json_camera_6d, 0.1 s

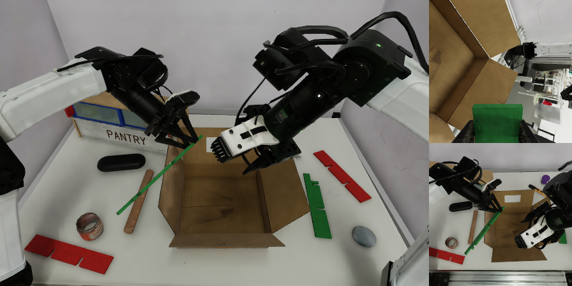R 49 26 482, -55 55 64, 47 83 -30, 51. L -57 -4 593, 76 63 16, 44 -31 -84, 43. Camera 678, 2 -74 -67
{"right": {"position": [0.049, 0.026, 0.482], "rotation": [0.692, -0.133, 0.710, 0.472, 0.827, -0.304], "gripper": 0.051}, "left": {"position": [-0.057, -0.004, 0.593], "rotation": [0.482, -0.712, 0.511, 0.437, -0.310, -0.844], "gripper": 0.043}}

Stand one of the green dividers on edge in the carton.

{"right": {"position": [0.018, 0.034, 0.476], "rotation": [0.697, -0.252, 0.671, 0.514, 0.828, -0.224], "gripper": 0.050}, "left": {"position": [-0.026, 0.006, 0.572], "rotation": [0.530, -0.646, 0.549, 0.375, -0.402, -0.835], "gripper": 0.032}}
